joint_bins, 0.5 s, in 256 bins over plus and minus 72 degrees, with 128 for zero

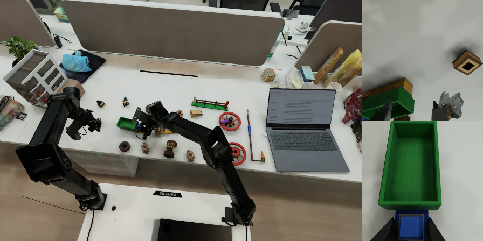R joints 47 134 103 -15 -24 -25, 357 187 43, 11 74 -66, 99 -15 0, 30. L joints 18 90 74 -64 13 -125, 313 371 112, 20 -16 -97, 61 79 -1, 38. Camera -101 -41 888, 52 3 -85, 9 -100 2

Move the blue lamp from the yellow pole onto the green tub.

128 130 125 127 130 128 0 128 128 128 128 128 128 104
